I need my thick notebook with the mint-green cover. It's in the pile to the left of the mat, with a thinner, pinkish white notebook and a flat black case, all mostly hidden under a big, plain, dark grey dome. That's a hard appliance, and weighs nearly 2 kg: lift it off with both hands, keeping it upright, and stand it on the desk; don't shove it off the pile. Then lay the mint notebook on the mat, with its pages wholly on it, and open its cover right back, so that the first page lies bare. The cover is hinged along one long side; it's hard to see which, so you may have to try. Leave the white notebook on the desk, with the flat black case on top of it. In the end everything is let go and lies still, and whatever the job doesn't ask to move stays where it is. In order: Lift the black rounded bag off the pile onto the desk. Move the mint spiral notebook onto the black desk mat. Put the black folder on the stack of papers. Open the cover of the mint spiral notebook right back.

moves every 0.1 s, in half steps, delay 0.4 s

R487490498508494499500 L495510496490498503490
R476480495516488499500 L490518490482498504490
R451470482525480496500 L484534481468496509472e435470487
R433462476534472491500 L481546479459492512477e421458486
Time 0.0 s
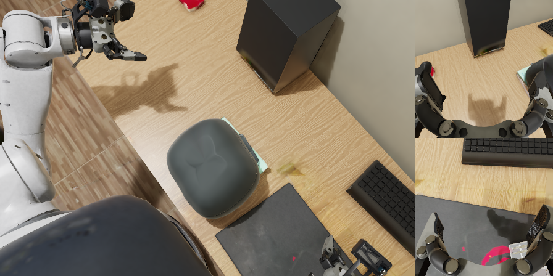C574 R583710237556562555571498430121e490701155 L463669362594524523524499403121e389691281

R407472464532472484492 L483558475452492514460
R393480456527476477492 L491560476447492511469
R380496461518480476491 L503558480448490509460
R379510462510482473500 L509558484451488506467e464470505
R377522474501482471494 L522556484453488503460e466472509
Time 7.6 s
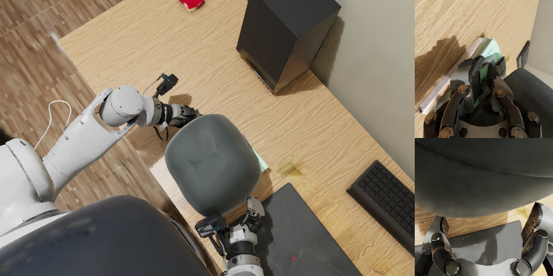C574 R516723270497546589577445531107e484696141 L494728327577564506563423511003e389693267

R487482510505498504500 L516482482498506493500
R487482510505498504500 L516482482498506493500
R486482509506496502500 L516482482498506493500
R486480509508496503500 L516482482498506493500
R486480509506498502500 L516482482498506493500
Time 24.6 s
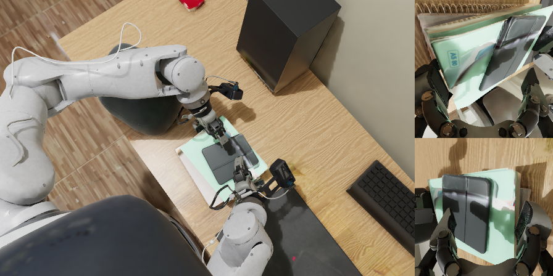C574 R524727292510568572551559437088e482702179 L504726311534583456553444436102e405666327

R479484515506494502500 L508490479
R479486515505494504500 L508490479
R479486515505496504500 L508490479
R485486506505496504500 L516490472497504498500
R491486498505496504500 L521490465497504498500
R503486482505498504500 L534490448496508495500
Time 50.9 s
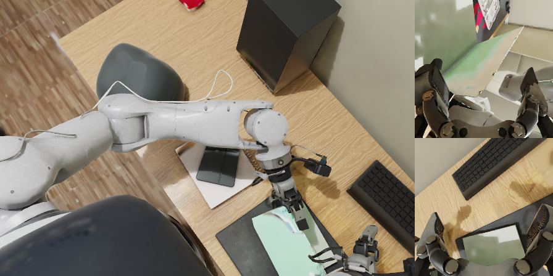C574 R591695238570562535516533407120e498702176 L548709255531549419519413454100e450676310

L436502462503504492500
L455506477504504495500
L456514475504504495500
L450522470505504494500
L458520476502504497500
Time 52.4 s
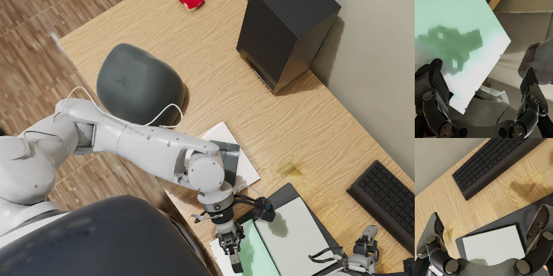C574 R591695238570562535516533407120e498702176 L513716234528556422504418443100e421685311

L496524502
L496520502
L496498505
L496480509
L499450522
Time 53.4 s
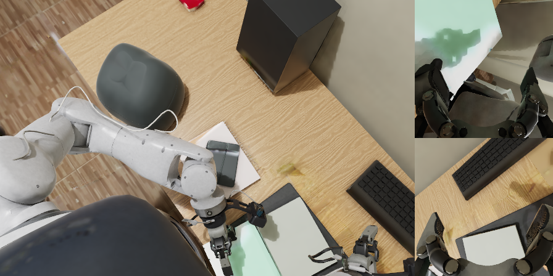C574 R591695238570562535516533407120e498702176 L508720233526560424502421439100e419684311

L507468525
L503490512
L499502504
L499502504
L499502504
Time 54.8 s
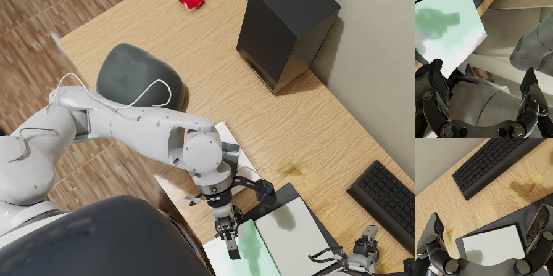C574 R591695238570562535516533407120e498702176 L511701243527560425502422438100e421680316

L491566466
L492570467
L493548475
L495534484
L500530490
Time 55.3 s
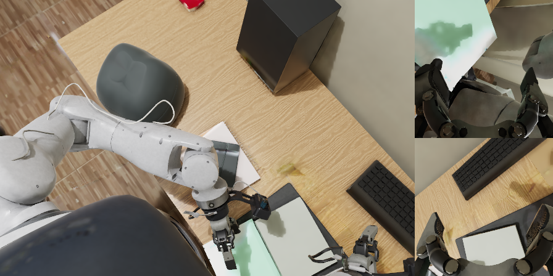C574 R591695238570562535516533407120e498702176 L510714237527560425501422438100e419684312

L498530493
L498524496e495510484
L498518496e495510486
L498514496
L499494502
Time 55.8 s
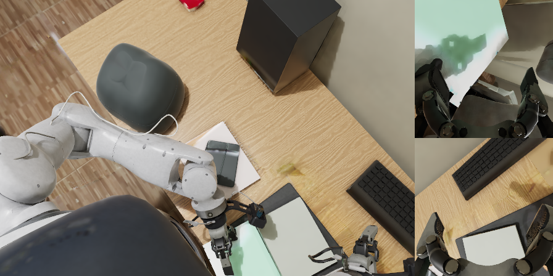C574 R591695238570562535516533407120e498702176 L509726232527560425502422438100e418686308

L498474503
L501438516
L505414526
L514402538
L517400545
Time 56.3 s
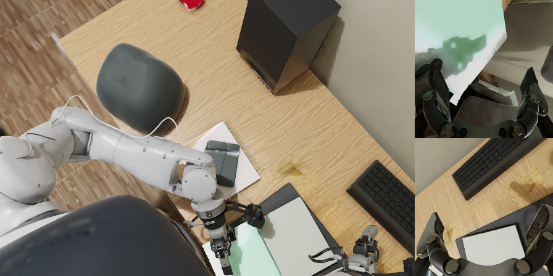C574 R591695238570562535516533407120e498702176 L508729232526560425502422438100e417687307

L518412543
L517426537e519484519
L510462520
L505486506
hold
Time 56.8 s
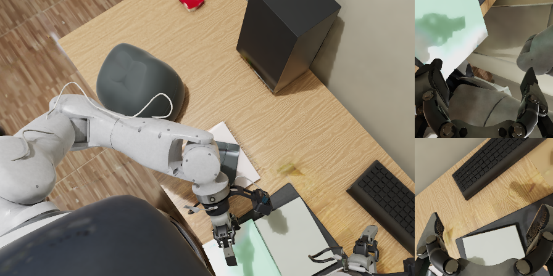C574 R591695238570562535516533407120e498702176 L509709239526560424503421438100e419683313

hold
hold
hold
hold
hold
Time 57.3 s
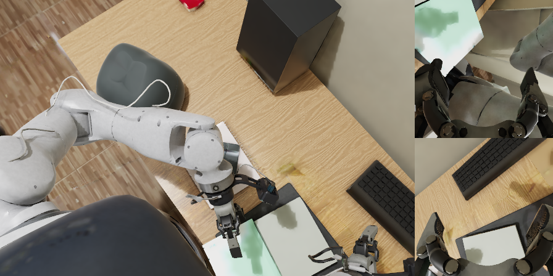C574 R591695238570562535516533407120e498702176 L511700244527560425502422438100e422681315

hold
hold
hold
hold
hold
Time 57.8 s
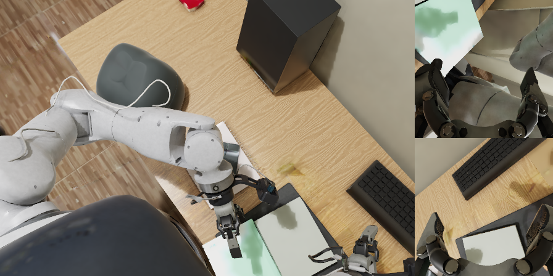C574 R591695238570562535516533407120e498702176 L511700244527560425502422438100e422681315

hold
hold
hold
hold
hold
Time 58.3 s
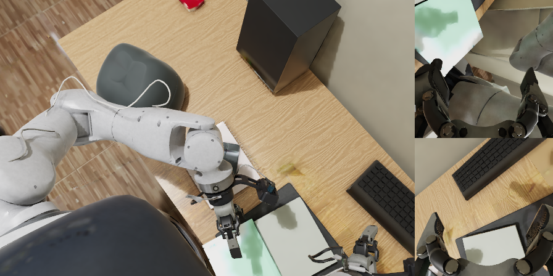C574 R591695238570562535516533407120e498702176 L511700244527560425502421438100e422681315

done
